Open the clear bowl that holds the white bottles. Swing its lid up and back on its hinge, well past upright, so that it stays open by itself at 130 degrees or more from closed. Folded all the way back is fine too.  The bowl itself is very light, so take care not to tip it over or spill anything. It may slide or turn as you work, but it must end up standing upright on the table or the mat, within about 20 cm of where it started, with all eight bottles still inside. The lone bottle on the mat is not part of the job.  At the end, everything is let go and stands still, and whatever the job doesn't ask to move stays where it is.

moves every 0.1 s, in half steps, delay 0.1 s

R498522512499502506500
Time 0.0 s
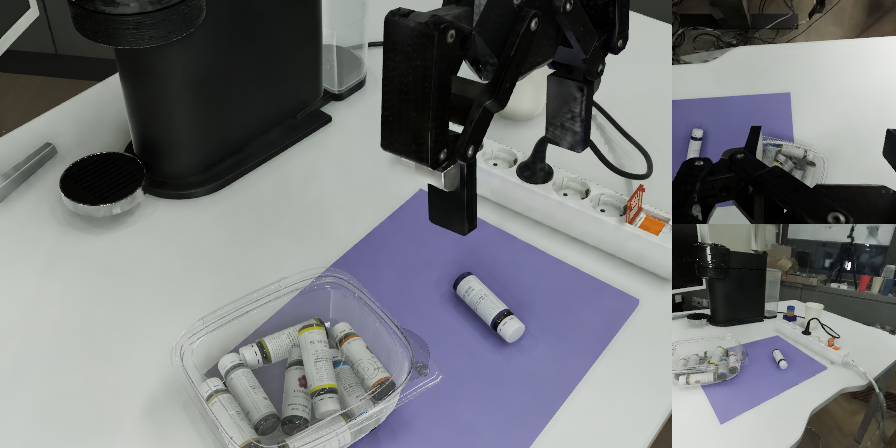C543 R522570328509598483430494428088e617469284

R493546525496506509500
R491570537495508515500
R491584545492510519500
R491588547490510520500
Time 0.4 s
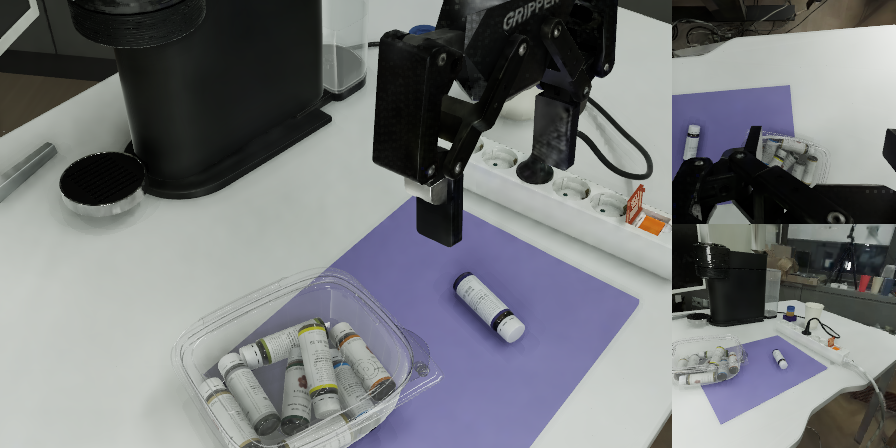C543 R521574330506598483429492430088e616469285

R490586549490510520500
R490586551492510521500
R488582549492510521500
R488584549492510521500
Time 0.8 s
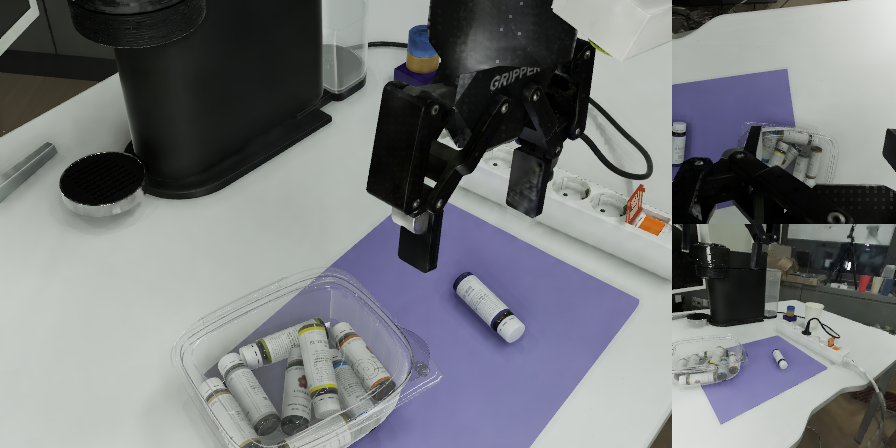C543 R520589338495597478426481435088e610469291

R488584551491510523500
R488584551494510521500
R489584553494510521500
R489586553494510521500
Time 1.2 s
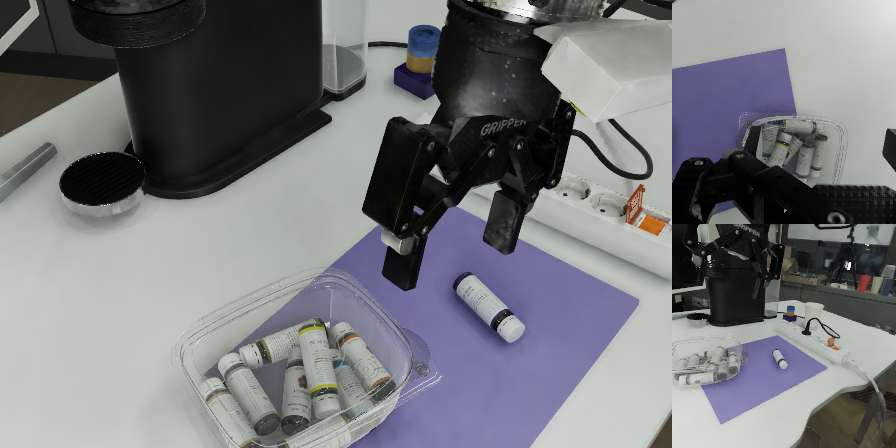C543 R518601344483595475425471440088e603470297

R489584553494510519500
R489586555494510519500
R487582556494510519500
R483574556496508518500
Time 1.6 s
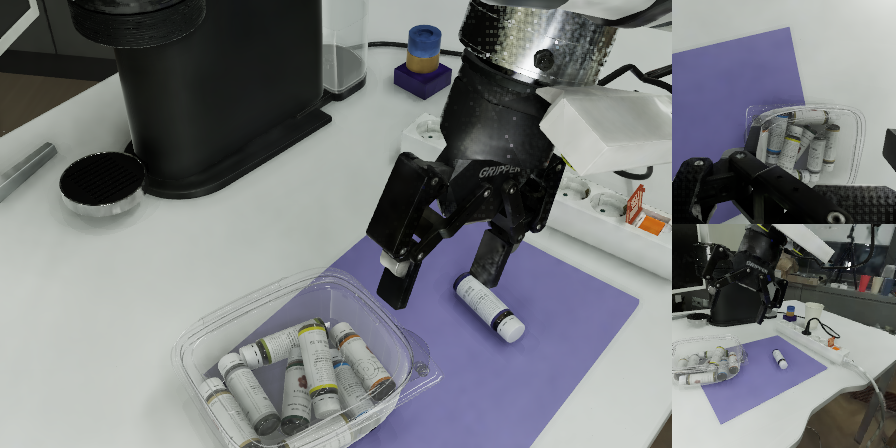C543 R517613349473592473425462446088e595473305

R482560549497506516500
R481550545497506514500
R482540539500506512500
R483534535500504510500
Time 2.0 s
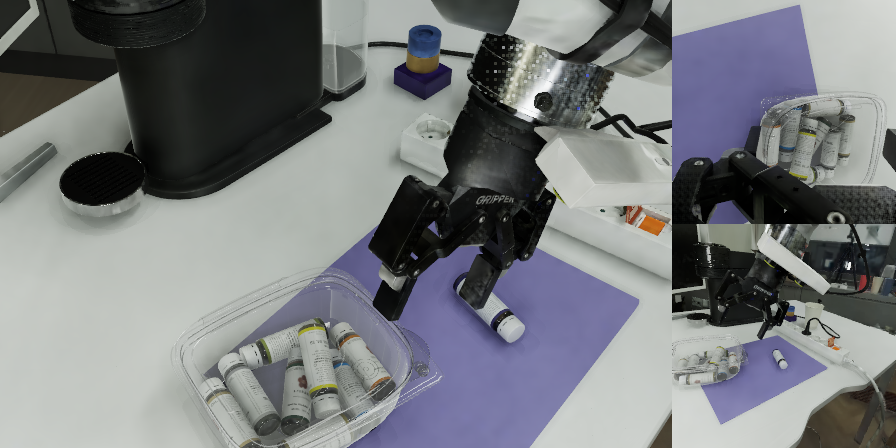C543 R516623354466590472426456450088e588477312

R484528531500504510500
R484522527500502508500
R487520526500502508500
R487518524500502508500
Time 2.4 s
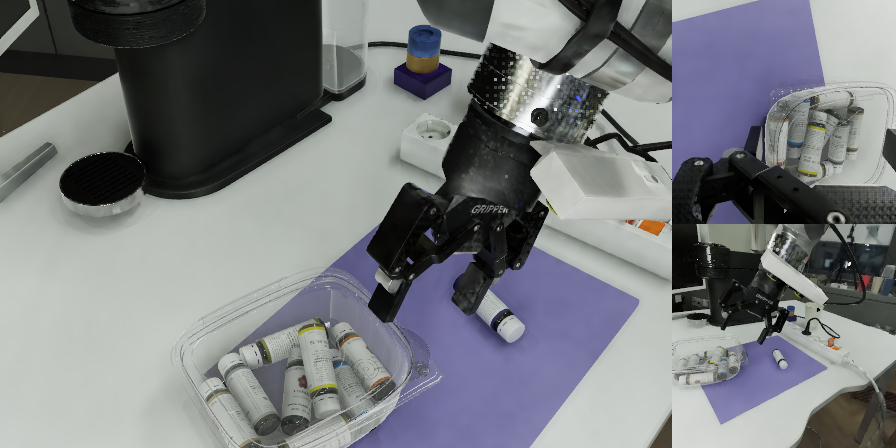C543 R516627357463588472426453451088e585480316

R487518522500504508500
R488518520500504508500
R488512518501502506500
R489508516
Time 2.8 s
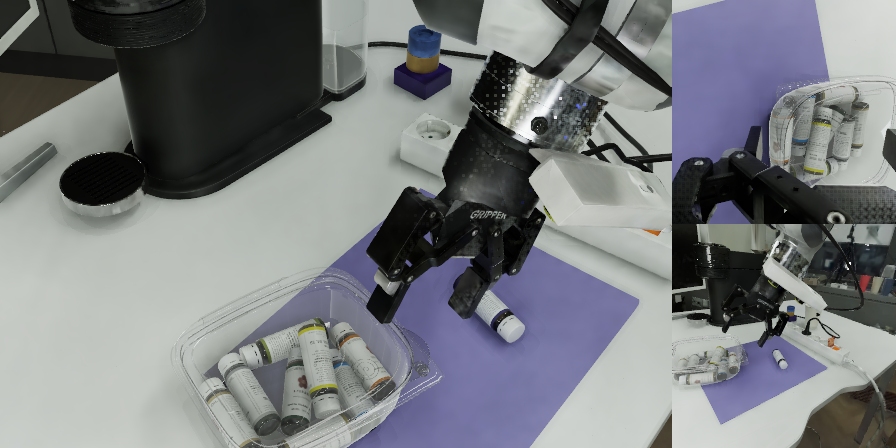C543 R515629359461587472427452453088e584481318

R489504514
R487500512
R490500510
R490500510
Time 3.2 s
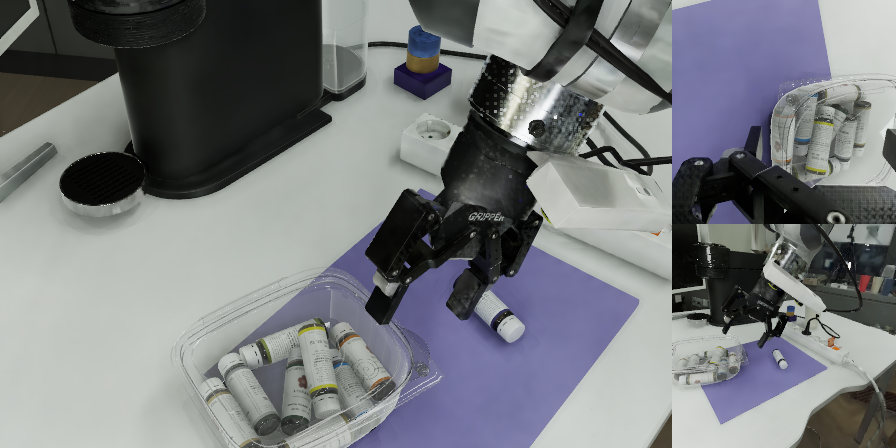C543 R515630359460587471427451453088e583482319

R494500511
R496502507
R499502504
hold
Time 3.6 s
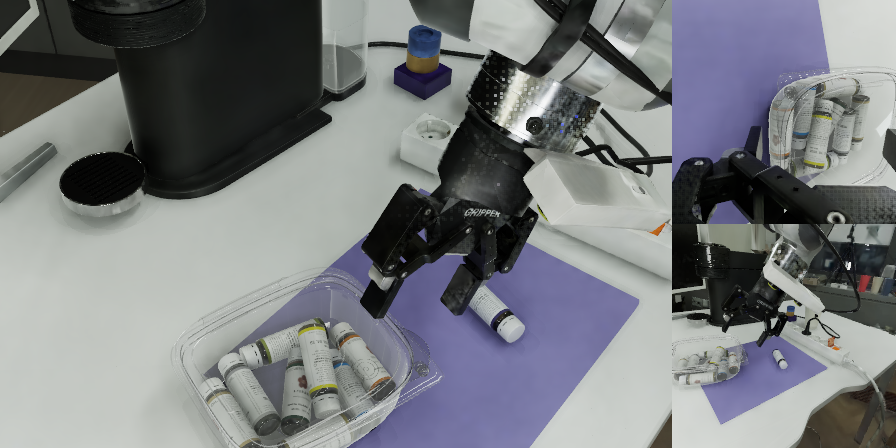C543 R514630360459587472427450453088e583482320

hold
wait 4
R496520497
R493542495
R486558489
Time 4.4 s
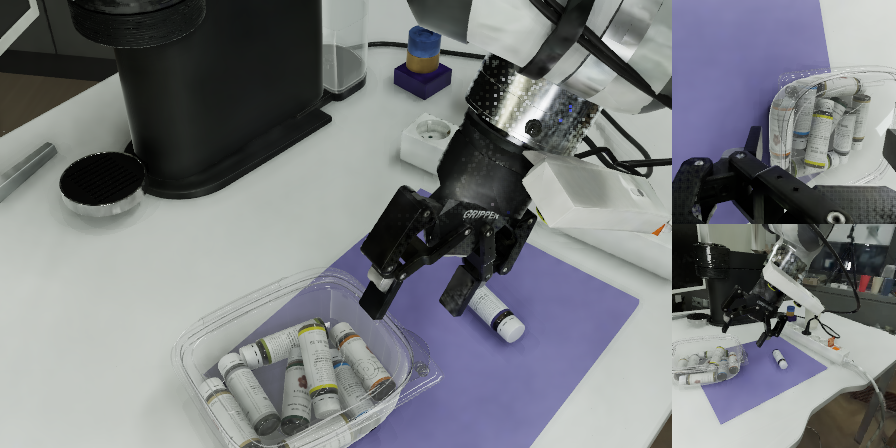C543 R514631360458587472427450453088e582483320

R481566484
R474552485
R472536486
R472518488
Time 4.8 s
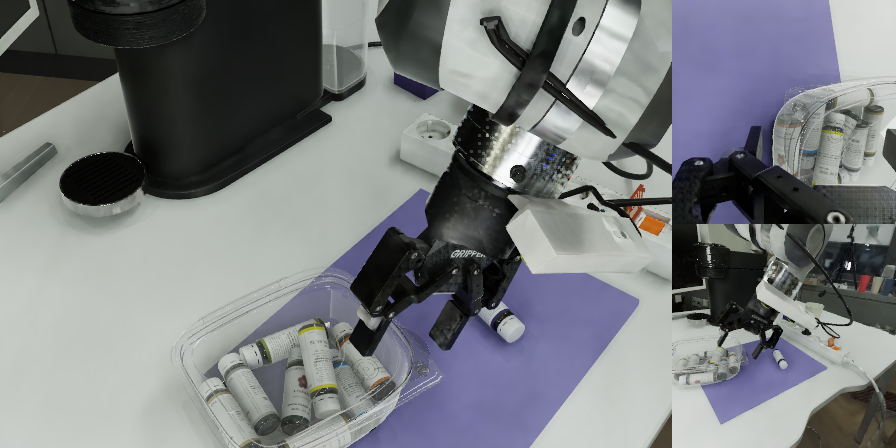C543 R512638358459587472427450453088e578486324

R474506489
R480494490
R484486491
R487476493
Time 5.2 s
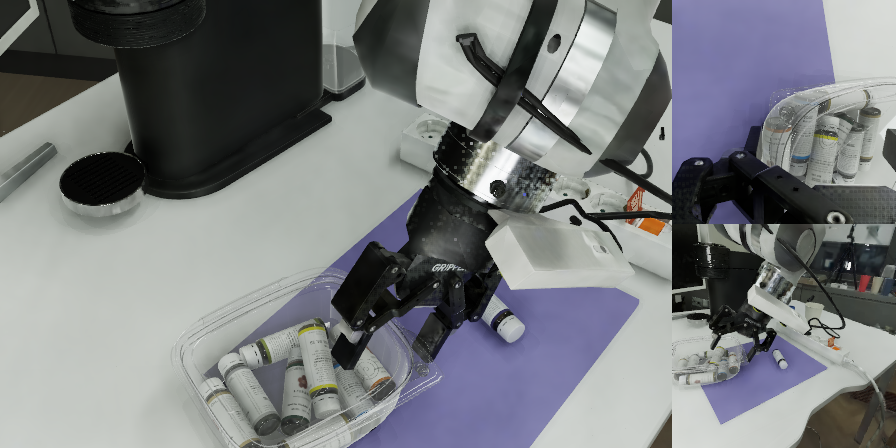C543 R508640356458586472428450452088e577488324

R489466492
R492456490
R492448488
R495442487498498498500
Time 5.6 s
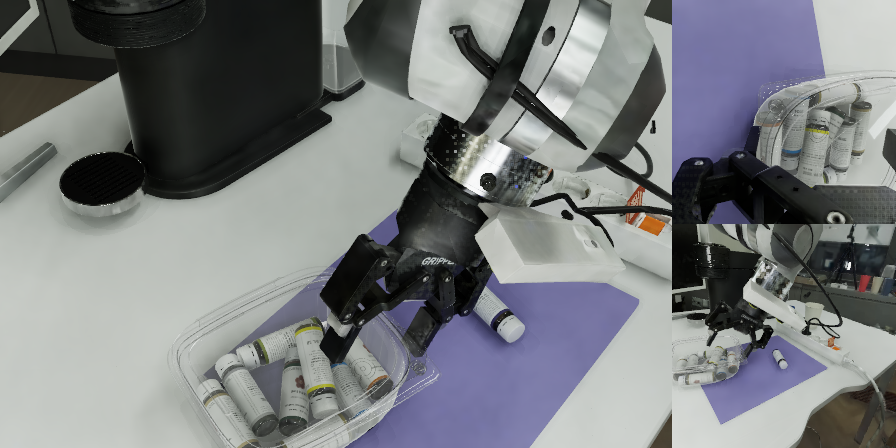C543 R506637356457586472428449452088e577487323

R495438483498498500500
R495430485487498512500
R497424483479498522500
R497420493473498531500
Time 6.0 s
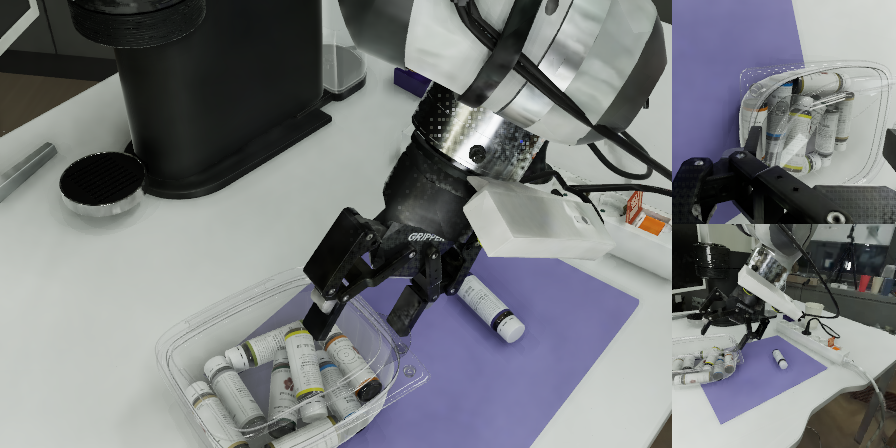C543 R503631356455585472430447453088e579485321

R495418505470498537500
R482414517475498532500
R465410524483498525500
R449408541489498514500
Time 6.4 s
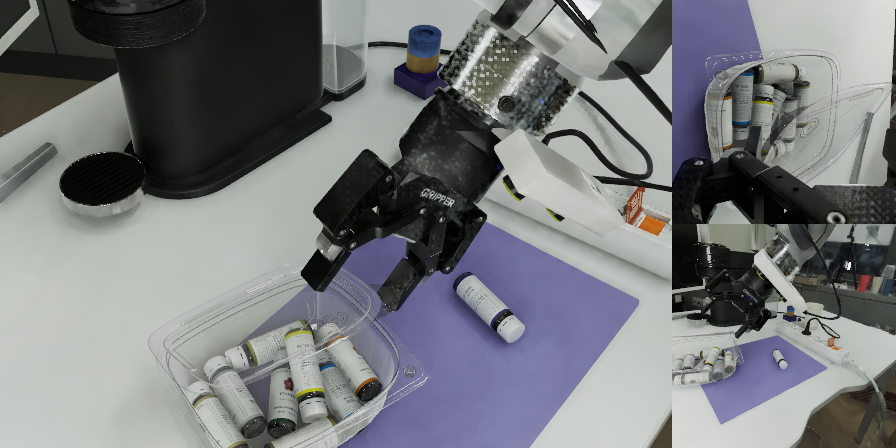C543 R501621359443573462439431460088e584483323

R440406553493498507500
R443424562494498501500
R450442567494498499500
R459466563493496496500
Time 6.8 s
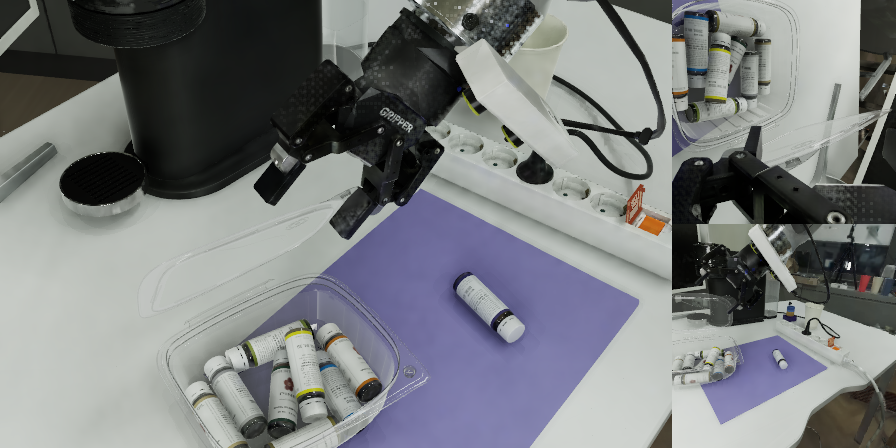C543 R491608368437568462444427461088e585483324

R461492564493496495500
R464510560491496494500
R466518556491496494500
R475518542491496494500
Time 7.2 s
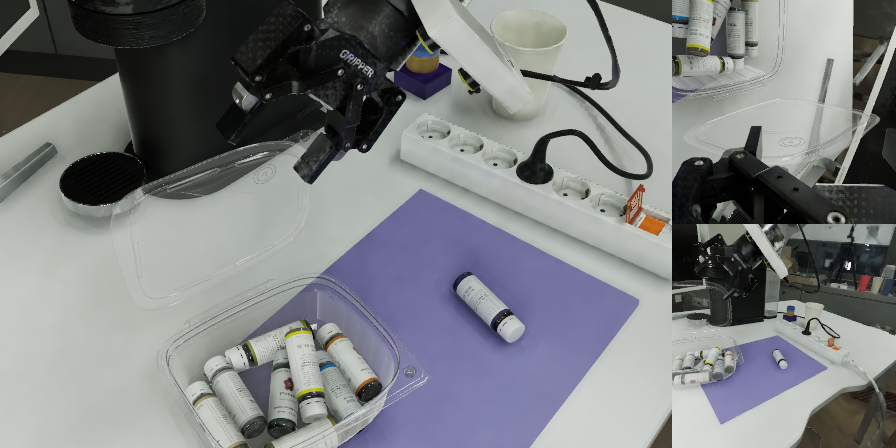C543 R484604377437568463444427461088e582486327

R483518533493494493500
R487516526493494493500
R490514520493494493500
R493512517493496493500
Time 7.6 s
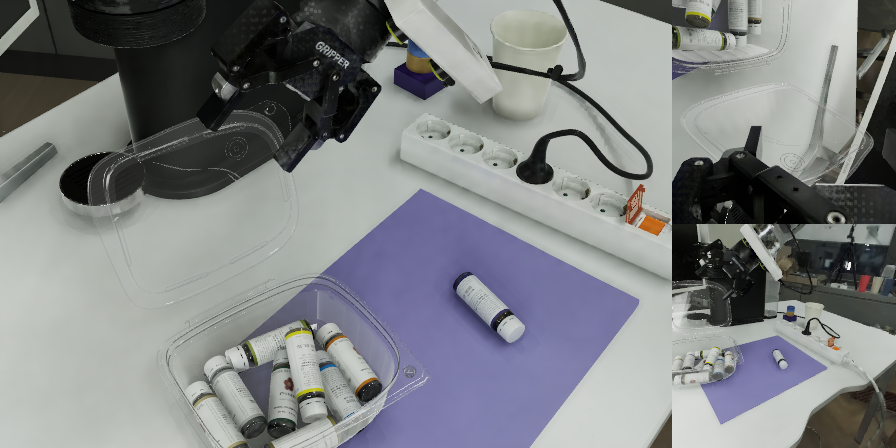C543 R480607383437568462445426461088e579491332

R497512514493496493500
R500512512493496493500
R500512510493496493500
R500512510493494493500
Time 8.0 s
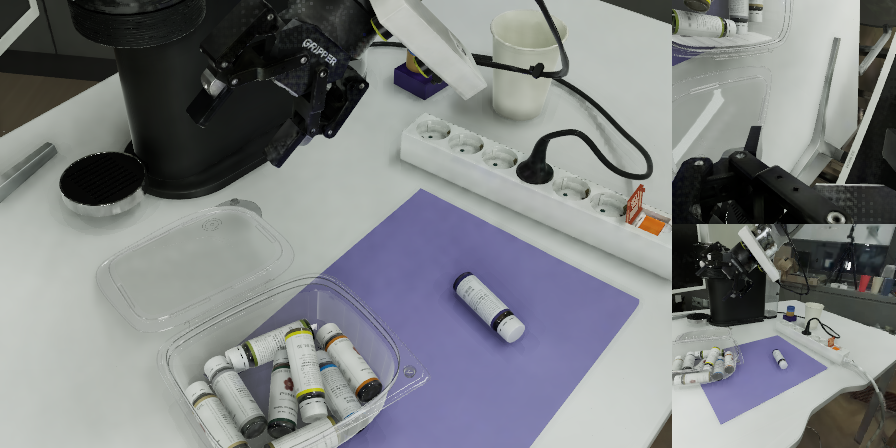C543 R478608386436568463444426461088e578494334

R503510507493494493500
R505508503493494493500
R510506500493496493500
R511504496493496493500
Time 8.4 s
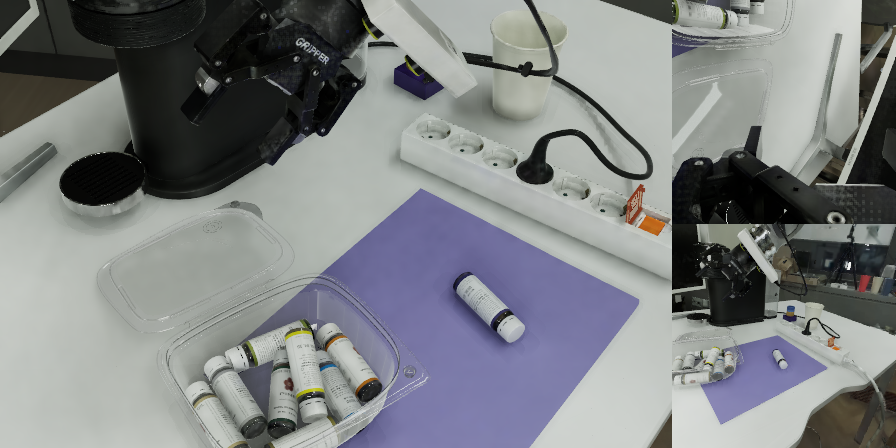C543 R476609388436567462445426461088e577495336

R513504495493496493500
R512502492493496493500
R509502494495496493500
R505502497
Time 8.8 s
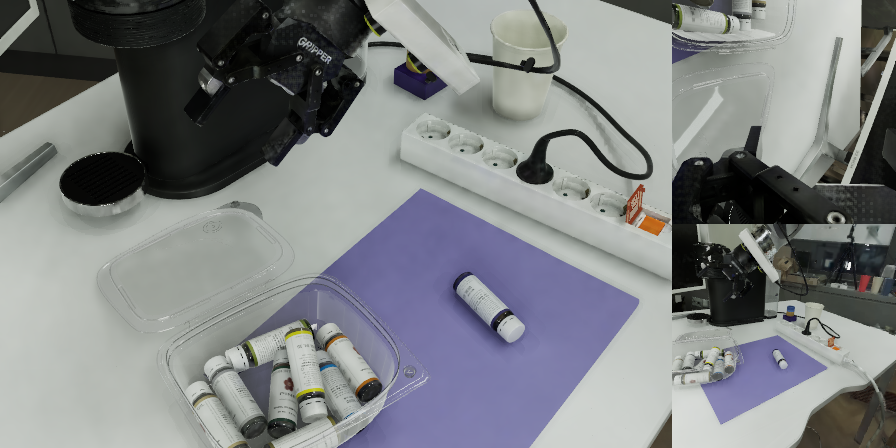C543 R477609388438568460444426462088e577496336

R503502496
hold
R498502498
hold
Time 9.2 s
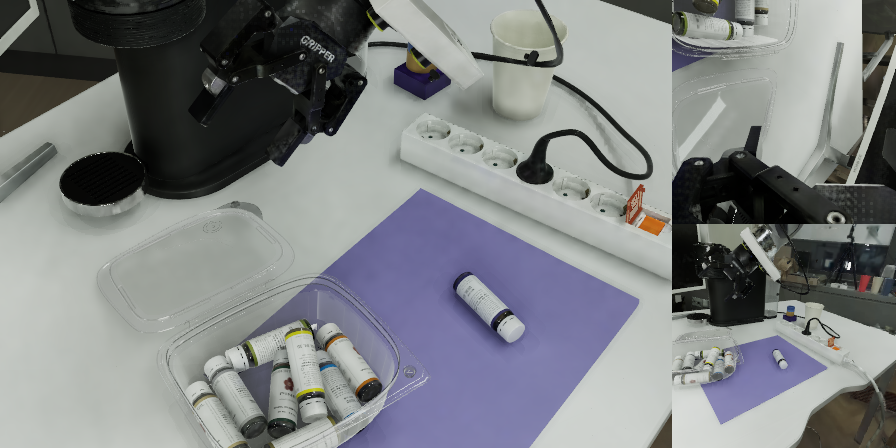C543 R478609388440568459443427463088e577496336

hold
hold
hold
hold
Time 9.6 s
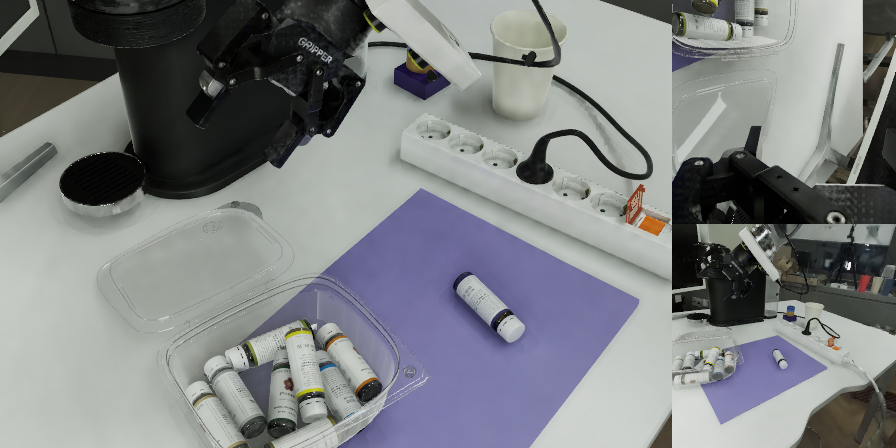C543 R478609387440568459443427462088e576496336

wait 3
R515482489
R529466477
R553438460
R577412442
R582408437
R580414436
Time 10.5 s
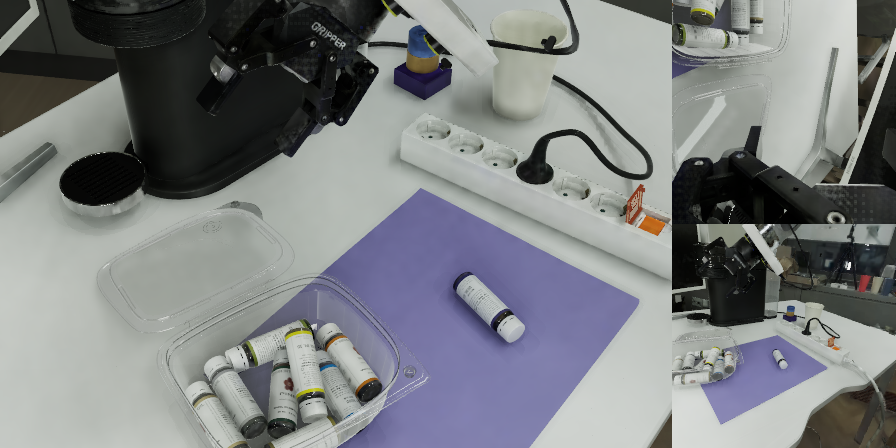C543 R481603385440568459443427462088e579492332

R564440447
R547468460
R535486470
R527496479
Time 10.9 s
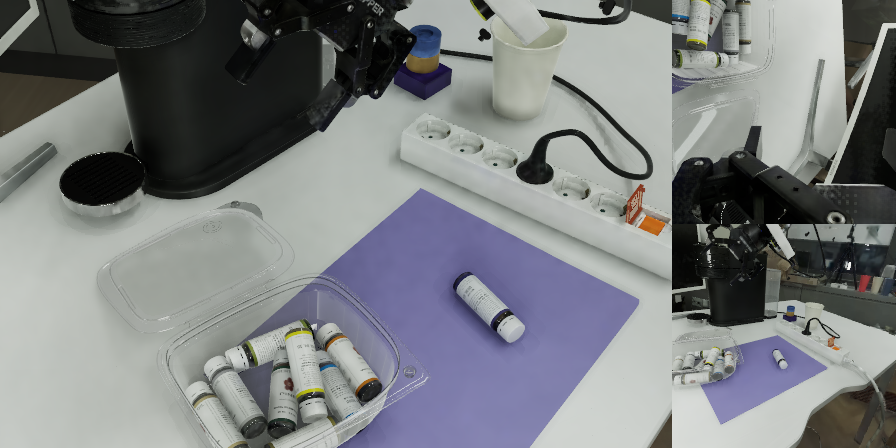C543 R487595380440569459443427462088e585484326

R522498484
R519496485
R516494489
R510492492
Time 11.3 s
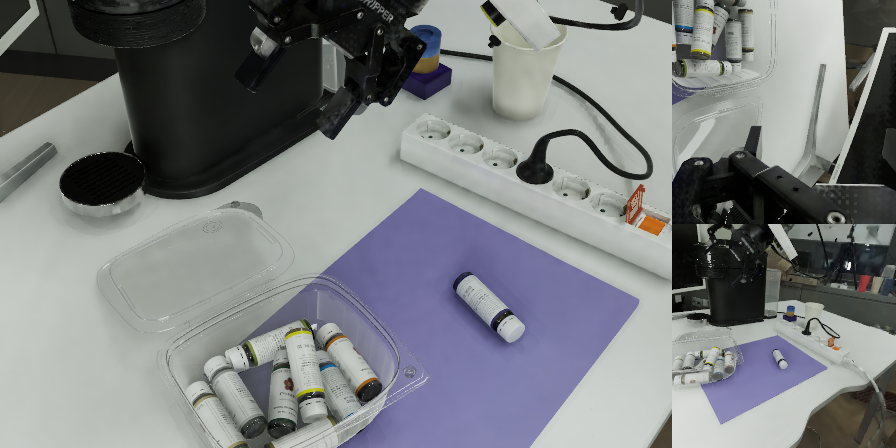C543 R489595379440569459442427463088e586483325

R505492493
R499496496
hold
R496502499
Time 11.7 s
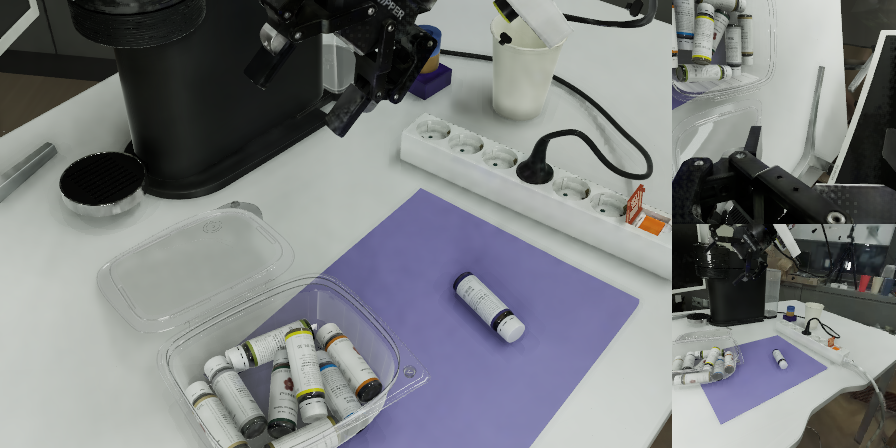C543 R491594378440569459442427463088e587482324

R497504504
R499504504
R499504506
R497504504
